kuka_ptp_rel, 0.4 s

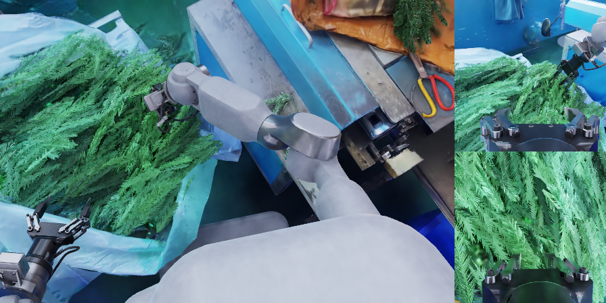R joints -11 89 -42 41 -20 -9 -43, 597 130 -110, 25 39 -89, 88 29 38, 37. L joints 120 -70 -69 -136 -27 30 29, 299 324 142, 78 -22 -58, -27 -96 0, 88. Camera 113 -4 1009, 25 -5 -97, -20 -98 0

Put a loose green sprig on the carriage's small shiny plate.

R: PTP_REL {A1 0.25, A2 -5.76, A3 0.51, A4 12.18, A5 0.36, A6 -5.80, A7 -3.98}
R: GRIP(31.6)
